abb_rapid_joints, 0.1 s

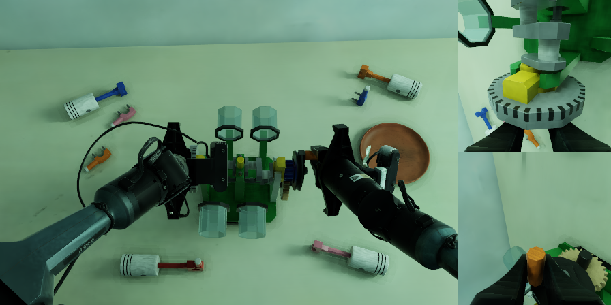R joints 28 89 -37 56 -8 53, 356 -150 143, 74 24 -63, -65 3 -76, 18. L joints -38 101 -64 26 41 35, 343 109 127, 44 2 -90, -90 3 -44, 25. Camera 18 12 855, 44 0 -90, -2 -100 -1
T_ROB_R: MoveAbsJ [28.2,88.6,-37.4,56.1,-8.0,53.2], vmax, fine, tool0;
T_ROB_R: g_MoveTo 17.7;
T_ROB_L: MoveAbsJ [-37.9,100.7,-63.7,26.2,41.3,35.4], vmax, fine, tool0;
T_ROB_L: g_MoveTo 25.3;

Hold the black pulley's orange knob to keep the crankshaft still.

T_ROB_R: MoveAbsJ [27.0,92.0,-38.3,49.9,-8.0,58.9], vmax, fine, tool0;
T_ROB_R: g_MoveTo 0.0;
T_ROB_L: MoveAbsJ [-41.8,98.3,-55.4,45.0,33.2,15.4], vmax, fine, tool0;
T_ROB_L: g_MoveTo 0.0;
